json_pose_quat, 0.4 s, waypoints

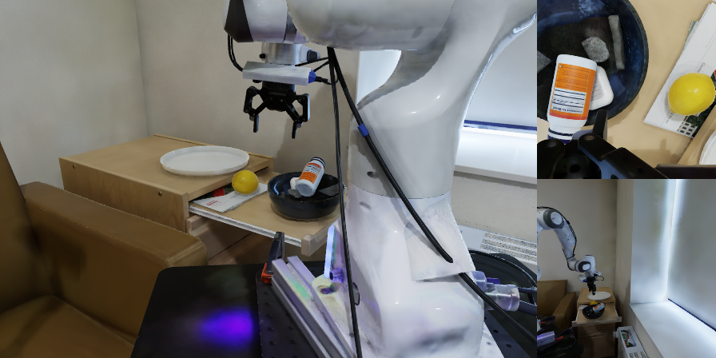R 524 88 184, 12 7 -99, 31 95 10, 84. Camera -412 173 412, 94 -7 -34, -7 -100 0
{"arm": {"position": [0.524, 0.088, 0.184], "rotation": [0.056, 0.160, 0.985, 0.042], "gripper": 0.084}}

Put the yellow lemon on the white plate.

{"arm": {"position": [0.590, 0.155, 0.082], "rotation": [0.056, 0.235, 0.970, 0.038]}}
